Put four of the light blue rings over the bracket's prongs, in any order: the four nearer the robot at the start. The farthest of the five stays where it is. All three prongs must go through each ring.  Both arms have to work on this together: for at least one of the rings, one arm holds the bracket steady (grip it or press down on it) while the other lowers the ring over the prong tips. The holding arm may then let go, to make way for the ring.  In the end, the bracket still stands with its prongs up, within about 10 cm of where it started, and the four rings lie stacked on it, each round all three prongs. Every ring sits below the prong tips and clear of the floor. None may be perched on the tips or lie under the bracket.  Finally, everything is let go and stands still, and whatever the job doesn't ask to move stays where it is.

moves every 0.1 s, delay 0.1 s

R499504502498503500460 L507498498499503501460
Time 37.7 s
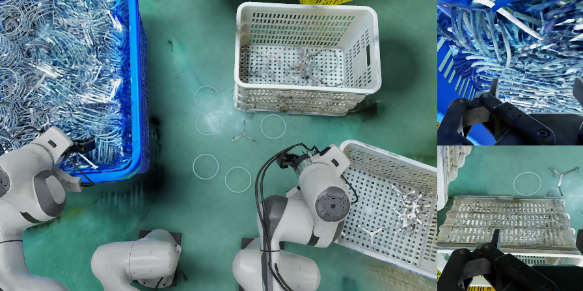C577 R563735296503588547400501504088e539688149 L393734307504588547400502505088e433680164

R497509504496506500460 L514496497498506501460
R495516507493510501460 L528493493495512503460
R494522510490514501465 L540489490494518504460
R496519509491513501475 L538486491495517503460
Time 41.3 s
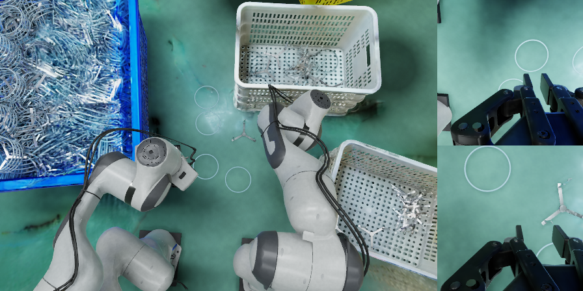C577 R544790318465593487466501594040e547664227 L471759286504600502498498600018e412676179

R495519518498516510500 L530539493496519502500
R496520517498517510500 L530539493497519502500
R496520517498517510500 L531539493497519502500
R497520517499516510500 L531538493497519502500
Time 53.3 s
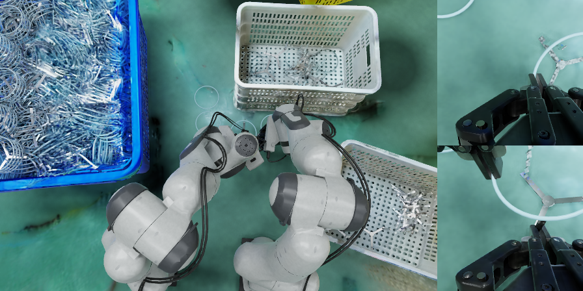C577 R537827328436576509514500599007e559680257 L523815319500598521521480596006e468672243

L502495503
L501496501
L500497500
L500498499
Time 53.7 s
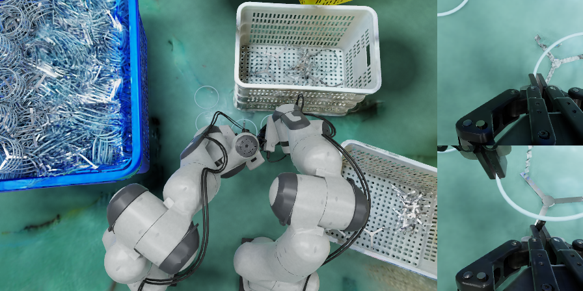C577 R537827328436576509514500599007e559680257 L523814320501597522521478595006e468672243

L499498499
L499498499
L499498499
L499498499
L499498499
L499499499
hold
L499499499
L499500499
L498500498
L498500498
L498500498
L498500499
L499500499
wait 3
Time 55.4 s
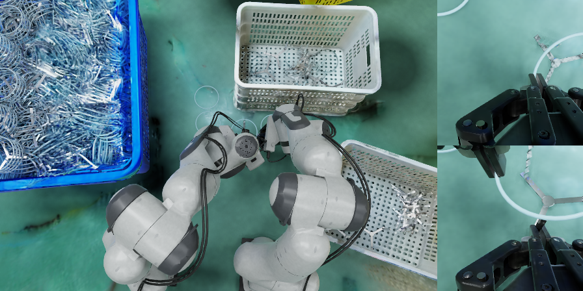C577 R537827328436576509514500599007e559680257 L523814320501597523521478595006e467672242

L499503500
L499507501
L499509501
L500512502
L501513503
L502514504
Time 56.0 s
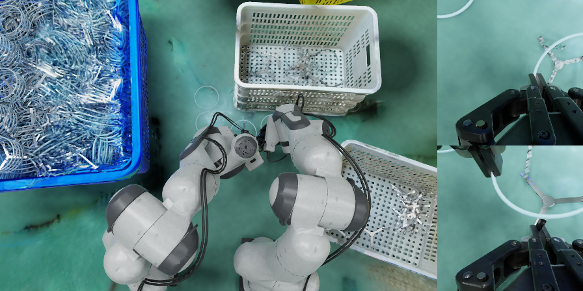C577 R537827328436576509514500599007e559680257 L522815319501598522521478595006e468672243

L502513508
L503513512
L503511515
L505509518
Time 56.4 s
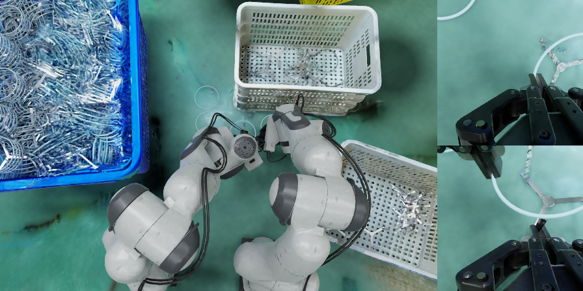C577 R537827328436576509514500599007e559680257 L521816319500598522520479596006e468672243

L506508518
L507508518
L508509515498501500495
L508510512497501500495
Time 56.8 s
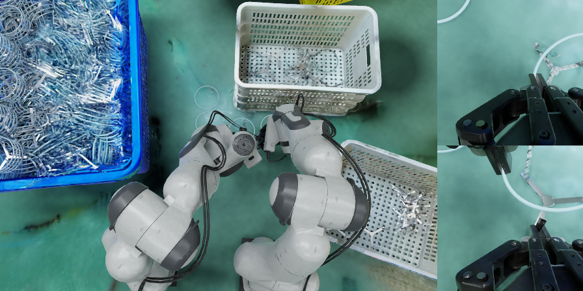C577 R537827328436576509514500599007e559680257 L521816322501597523520478595006e468673245

L508512508494501500495
L507514504492501501495
L507513502489501501495
L508511500487501501495
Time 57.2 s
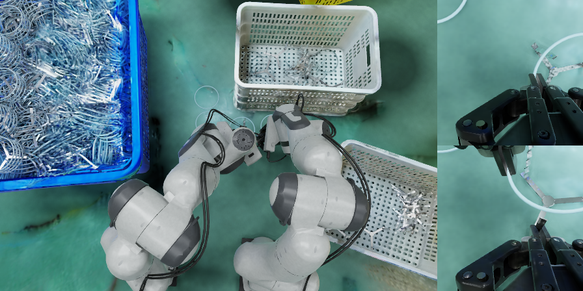C577 R537827328436576509514500599007e559680257 L521817322500598517520483596006e468674246

L508509500486501501495
L509507500485501500495
L509508501488501500495
L509510502492501500495
